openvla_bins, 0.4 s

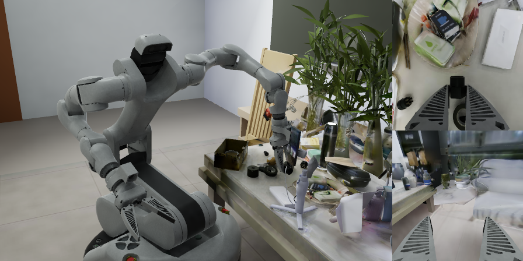R -120 289 1167, 62 59 -52, -74 23 -63, 119. L 408 167 1799, 18 93 31, -87 30 -40, 39. Base. Camera 846, 0 -94 -34

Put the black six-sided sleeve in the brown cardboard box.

128 128 128 128 128 128 253 115 105 128 126 118 128 71 128 128 128
